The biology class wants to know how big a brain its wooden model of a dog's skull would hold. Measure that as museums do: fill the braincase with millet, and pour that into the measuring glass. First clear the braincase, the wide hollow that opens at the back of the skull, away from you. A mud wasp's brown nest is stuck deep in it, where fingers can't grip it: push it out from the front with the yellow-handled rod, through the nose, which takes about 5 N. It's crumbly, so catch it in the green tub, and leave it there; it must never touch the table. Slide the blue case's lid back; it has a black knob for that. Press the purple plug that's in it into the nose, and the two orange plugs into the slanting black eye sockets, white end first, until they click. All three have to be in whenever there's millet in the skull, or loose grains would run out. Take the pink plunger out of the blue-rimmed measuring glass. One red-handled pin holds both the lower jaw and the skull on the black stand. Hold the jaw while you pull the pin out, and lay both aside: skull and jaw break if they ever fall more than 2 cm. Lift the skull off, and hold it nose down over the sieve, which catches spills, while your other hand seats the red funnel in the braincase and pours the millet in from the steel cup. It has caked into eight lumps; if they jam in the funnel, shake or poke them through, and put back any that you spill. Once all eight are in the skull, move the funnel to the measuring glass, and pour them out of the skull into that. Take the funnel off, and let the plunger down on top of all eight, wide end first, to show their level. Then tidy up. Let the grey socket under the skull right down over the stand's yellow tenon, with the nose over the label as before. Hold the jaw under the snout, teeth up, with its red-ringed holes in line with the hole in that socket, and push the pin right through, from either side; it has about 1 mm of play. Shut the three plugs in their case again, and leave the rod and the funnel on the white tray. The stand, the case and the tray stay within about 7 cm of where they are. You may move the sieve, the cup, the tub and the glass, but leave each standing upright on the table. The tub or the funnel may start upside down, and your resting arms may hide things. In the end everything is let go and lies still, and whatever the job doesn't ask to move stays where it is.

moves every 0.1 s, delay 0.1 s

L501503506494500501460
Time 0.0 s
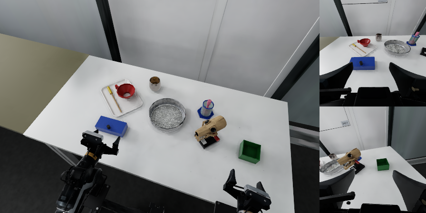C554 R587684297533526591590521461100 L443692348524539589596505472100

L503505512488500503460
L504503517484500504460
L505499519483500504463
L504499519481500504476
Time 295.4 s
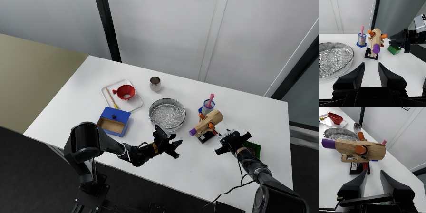C554 R578693351486545588588465532033 L524698346578538550561476424036

R538489484496522491500 L500487510482493488500
R539491479495521492500 L508488513482494488500
R525494484496514495500 L509492509488497492500
R523496481494514497500 L515491512488497492500
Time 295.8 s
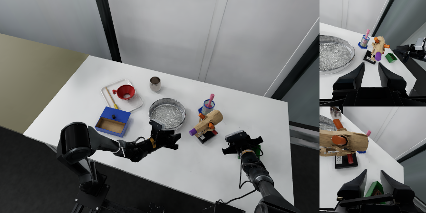C554 R590690346512548587589457512033 L523693350578536551562453438036

R527497475493516498500 L520490517487497491500
R523498478494514498500 L518493514489497493500
R521501473492514500500 L521497516488497493500
R521502468490515501500 L525498520487496493500
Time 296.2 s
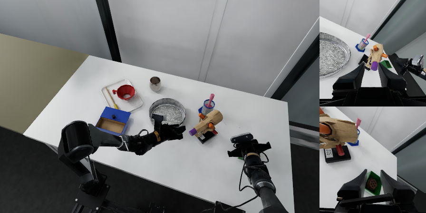C554 R598690340526554580589455501033 L528688356579533551559439448036

R517502472492512502500 L521499518489497494500
R512504468490511505500 L523498520488497493500
R509505463489511507500 L526498522487496492500
R507504469491509507500 L522500518489497494500
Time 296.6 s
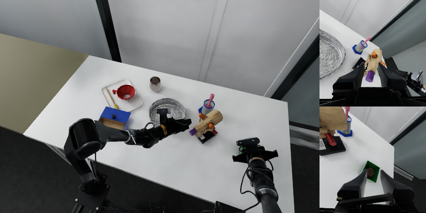C554 R604691330535562570590457493033 L536686363580532552555427460036

R498505466490506511500 L520500517489497494500
R491505463490505515500 L520500519488497494500
R489504472493503512500 L516501514491498496500
R480500476495500515500 L509504506495500499500
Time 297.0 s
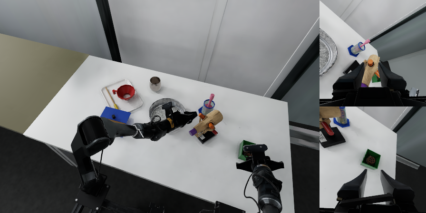C554 R605693319533573560594468488033 L543684370580531552549417473036

R473496476497497517500 L504507500
R464488479501493520500 L503507499
R459482486505490520500 L503507499
R469483494505491514500 L502506499
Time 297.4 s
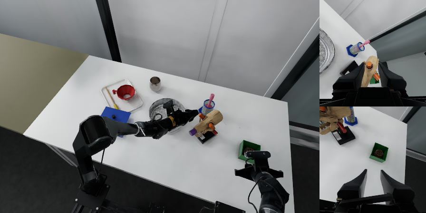C554 R598692311518580558598486489033 L544684371580531552548416476036

R475479499507490509500 L502505499
R480476501509491507500 L501503499
R481475502510491505500
R482478502509492504500
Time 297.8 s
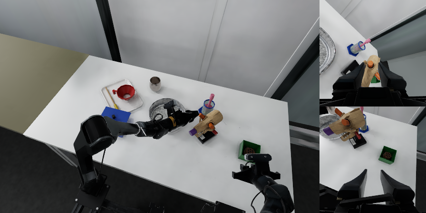C554 R591687310503576564600499496033 L544685370580532551549416476036

R486480502508493503500
R489482502507494501500
R490483502506494501500
R491484502506495500500
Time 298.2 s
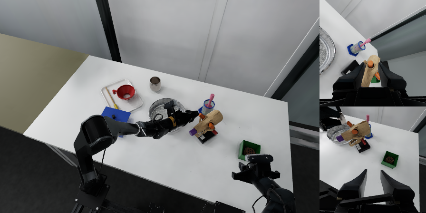C554 R588683311498571570600502501033 L544685370580532551549417476036

R491484501506495500500
R492484501506495500500
R492485501505495500500
R492488502504496500500
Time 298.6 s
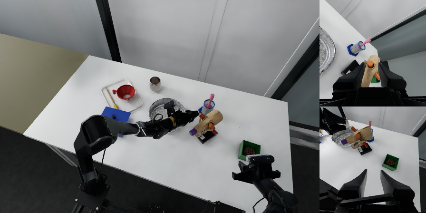C554 R587680311496567574600503503033 L544685370580532551549417476036

R493491501503496500500
R494492501502497500500
R494493500502497499500
R495493500
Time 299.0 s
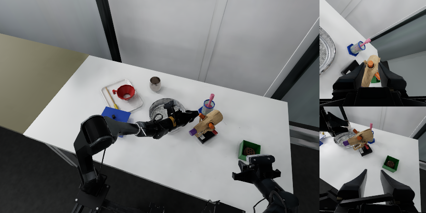C554 R586679311495566575600503504033 L544685370580532551549417476036

R495494501
R496495501
R497496500
R498498500
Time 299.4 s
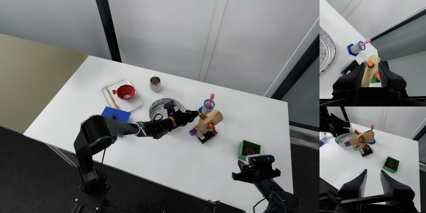C554 R586677311494565576600502506033 L544685370580532551549417476036

hold
hold
hold
L507504503499500500500
L513508505498500501500
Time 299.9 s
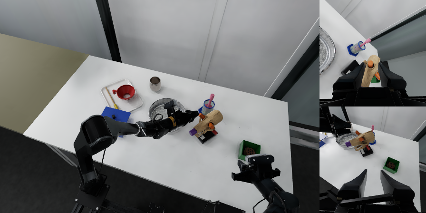C554 R585677311494565576600502507033 L544685371580532551549417476036

L515510505497500501500
L513509504
L511507502
L510505500
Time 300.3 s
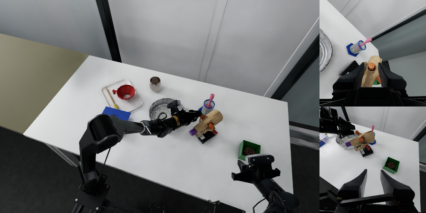C554 R585677311494565576600502507033 L549688373579534550551417477036

L509505500
L509504500
L507503500
L506503500
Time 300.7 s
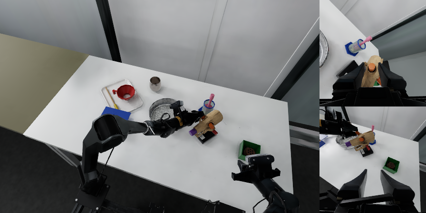C554 R585677311494565576600502507033 L552690373580534550550417477036

L506503500
L504502500
L503500500
hold
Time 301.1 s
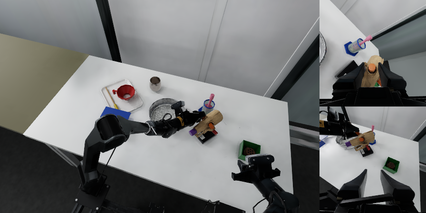C554 R585677311494565576600502507033 L553691373579534550550417477036

hold
hold
hold
L500500499499500500472
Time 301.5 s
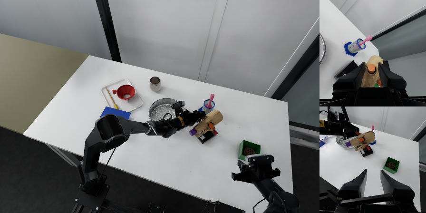C554 R585677311494565576600502507033 L553691373579534550550417477036

L500500499499500500472
L500500499500500500486
L500500500500500500491
L500500500500500500491
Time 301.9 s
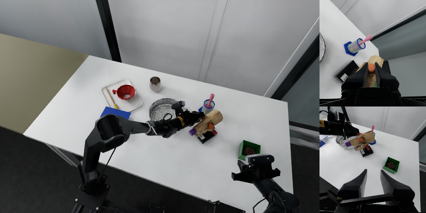C554 R585677311494565576600502507033 L553691373579535550550417478017

L500500499500500500491
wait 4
L497499501
L494497502
L490494503
L487491504
L483488505
L481486507
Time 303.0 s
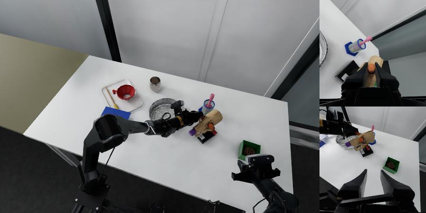C554 R585677311494565576600502507033 L552690373579535550550416478017

L486490505
L491494504
L495497502
L496498502
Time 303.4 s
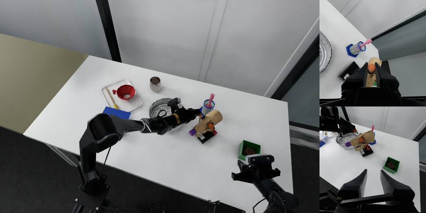C554 R585677311494565576600502507033 L548687374580535550550417478017

L496498502
L496497502
L497498502
L498498501
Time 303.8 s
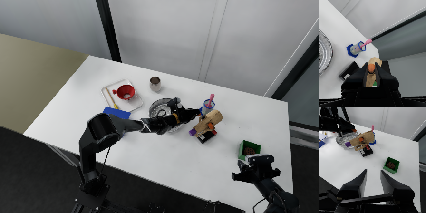C554 R585677311494565576600502507033 L548687375579535550550416478017

hold
hold
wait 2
L486501505498498505490
L472503510497497511490
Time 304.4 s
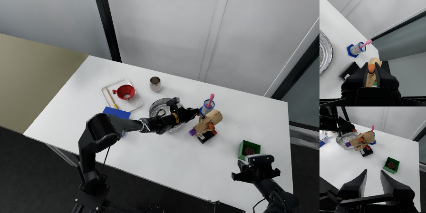C554 R585677311494565576600502507033 L547687375579535550551417479017

L474503509498497510490
L470505509497497512490
L466506508496497513490
L462506508495497514490
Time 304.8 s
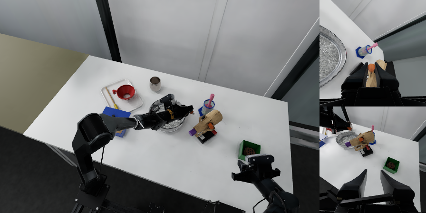C554 R585677311494565576600502507033 L537687378573545552560422484017

L459507507495497515490
L458507505494497516490
L460507504494496515490
L459508502493497515490
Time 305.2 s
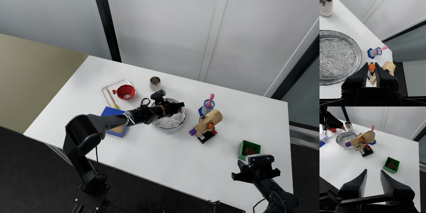C554 R585677311494565576600502507033 L524688381562559552573432490017

L458508501492496515490
L461507500492497514490
L460507499491496514490
L459506500491497515490
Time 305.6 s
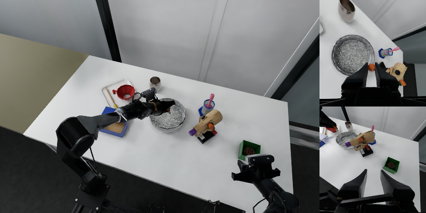C554 R585677311494565576600502507033 L509690382549572549583444500017

L464503500492497513490
L463503500492498513490
L461503500491498514490
L466503500492498512490
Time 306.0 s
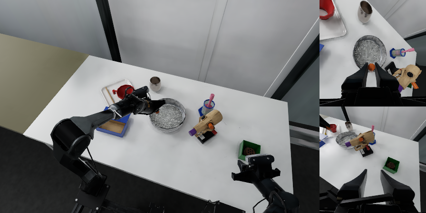C554 R585677311494565576600502507033 L496692382535584543590458509017

L465505499490498512490
L463506499489498512490
L467506499490499511490
L467511498488499510490
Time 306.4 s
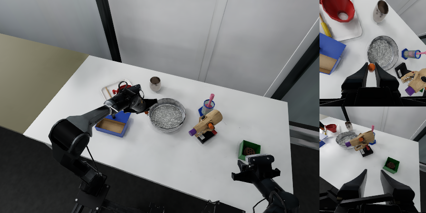C554 R585677311494565576600502507033 L483693382521591534595472516017

L465515498487499510490
L466517498486499509490
L466519496486499508490
L466521494485499506490
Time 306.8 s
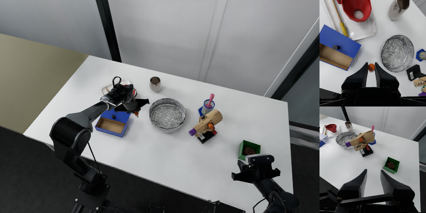C554 R585677311494565576600502507033 L470697381510597523597485521017

L465523492484499505490
L466525489484499504490
L470525487485499503490
L474523486486500502490
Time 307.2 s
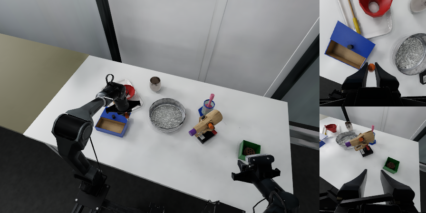C554 R585677311494565576600502507033 L458703380503599510597494525017

L479520486487500501490
L488514489491500500490
L491513489492500499490
L493512489493500499490
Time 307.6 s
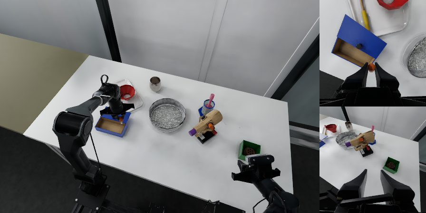C554 R585677311494565576600502507033 L450707378501600501596499526017

L493512489492500499490
L494511489493500499490
L495511490493500499490
L496510490493500499490
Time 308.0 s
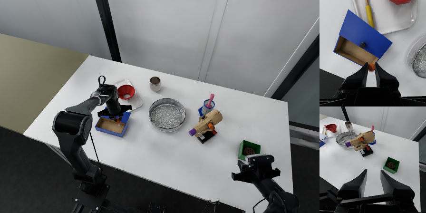C554 R585677311494565576600502507033 L447710376501600497596500527017

L496510491494500498490
L496510490494500498490
L498509492494500499490
L500507494495500499490
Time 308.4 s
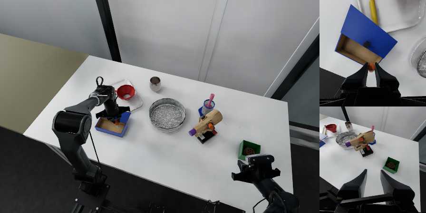C554 R585677311494565576600502507033 L445711375502600494596500527017

L502505495496500499490
L502504495497500499490
L502504495497500499490
L503504495497500499490
L502504496497501499490
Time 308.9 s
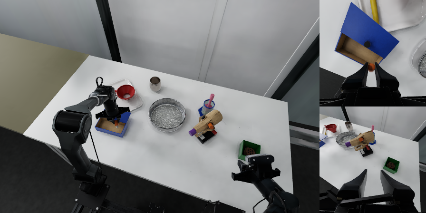C554 R585677311494565576600502507033 L445712374502600493596500527017

L502503496
L501501498
hold
hold
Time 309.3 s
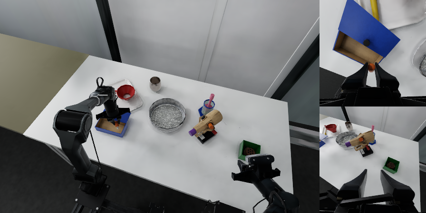C554 R585677311494565576600502507033 L445713373503600491596500527017

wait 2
L500507500
L500514500
L500519500501500501490
L500519503
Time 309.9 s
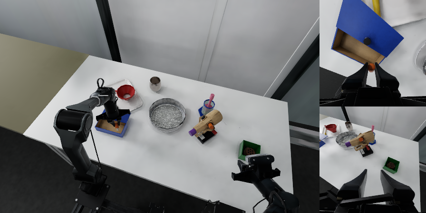C554 R585677311494565576600502507033 L445715372502599488596501527017

L500514504503500500490
L500512505504501500490
L500510504503501501490
L501510504503501501490
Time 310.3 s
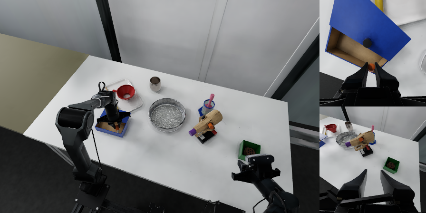C554 R585677311494565576600502507033 L444720371502599489596501527017

L501510504503501501490
L500508504503501501490
L500507504
L500507504
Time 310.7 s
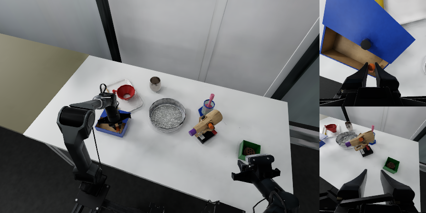C554 R585677311494565576600502507033 L445723372502599490596501527017

L500505503
L500503503
L500501503502501500514
L500501504502501500510
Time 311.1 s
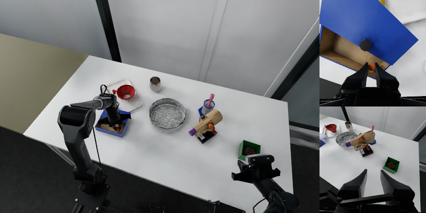C554 R585677311494565576600502507033 L445724371502599490596501527019

L500501504502501501506
L500501503
hold
hold
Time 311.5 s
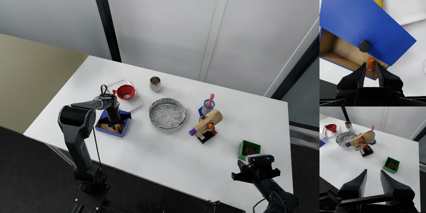C554 R585677311494565576600502507033 L445724372502600491597501526027

hold
hold
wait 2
L500487500
L500475500
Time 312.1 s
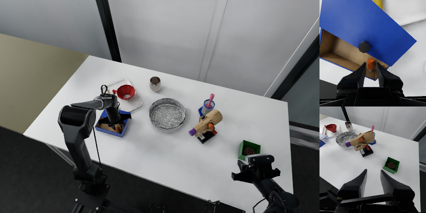C554 R585677311494565576600502507033 L445724372501600492597501526027

L500460500500500499500
L501451501501499498500
L514456498500499494508
L526465495500498490508
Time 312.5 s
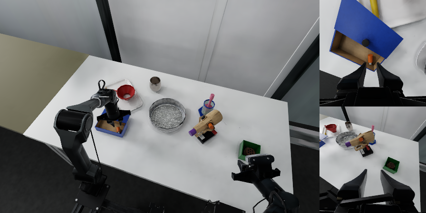C554 R585677311494565576600502507033 L445714373502600492597500525029

L535471493499498488505
L541475492500498489500
L544476492500498490500
L545478492500498491500
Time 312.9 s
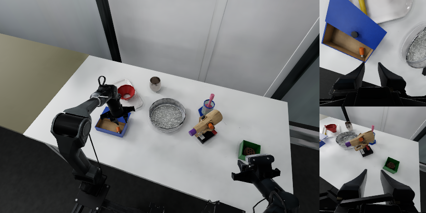C554 R585677311494565576600502507033 L455707370511599492596491527035

L533482494500498493500
L533483494500498494500
L536482493500498494500
L543479492500498493500
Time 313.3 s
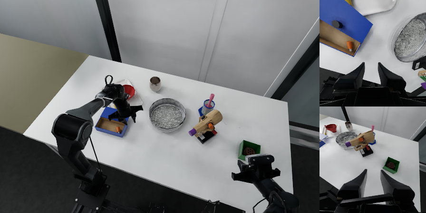C554 R585677311494565576600502507033 L467703368517598491595486528035

L532482494500499494500
L532483494500499494500
L536482493500499494500
L543481492500499493500
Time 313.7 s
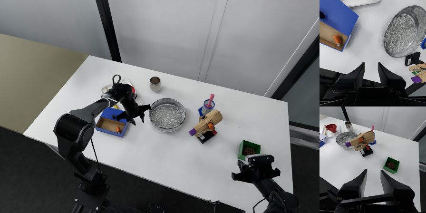C554 R585677311494565576600502507033 L478700366521597492594482529035

L533485493499499494500
L532486493499498494500
L536486492498498495500
L543484492499499494500
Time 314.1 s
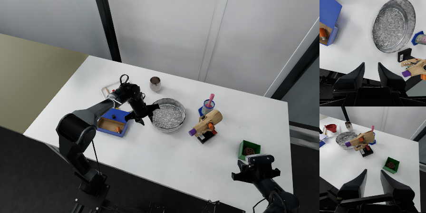C554 R585677311494565576600502507033 L489696364526596493593477530035

L532487493499499495500
L532488493499499495500
L536487493499499494500
L543485492499499494500
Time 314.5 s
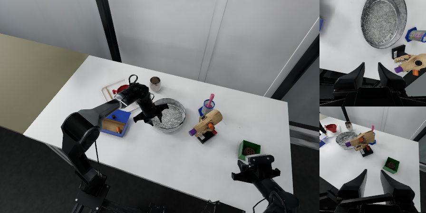C554 R585677311494565576600502507033 L499693362530595493592474530035

L533487493499499495500
L533487494499499495500
L537487493499499494500
L543485492499499493500
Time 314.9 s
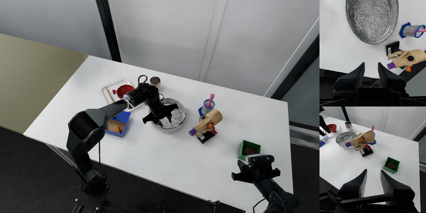C554 R585677311494565576600502507033 L511691359533594492590470531035

L532487493499499494500
L533487494499498494500
L538486494499498493500
L544484493500498493500
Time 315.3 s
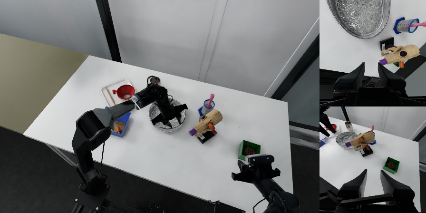C554 R585677311494565576600502507033 L521689357537592492589467532035

L533487494500499494500
L533487494500499493500
L537487495500499493500
L544485495500498492500
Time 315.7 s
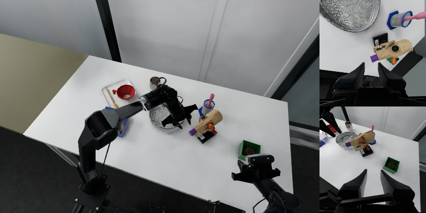C554 R585677311494565576600502507033 L533687355541591492587463533035

L534486494500499493500
L531488494500499493500
L531489495500499492500
L532488496500498492500
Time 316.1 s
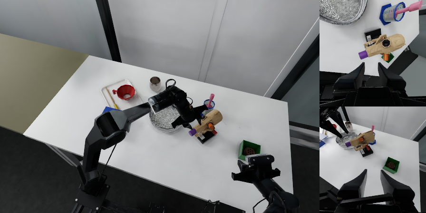C554 R585677311494565576600502507033 L544685353546588492585459534035

L529488495499499492500
L524489496499499493500
L517490497499499495500
L515491498500499494500
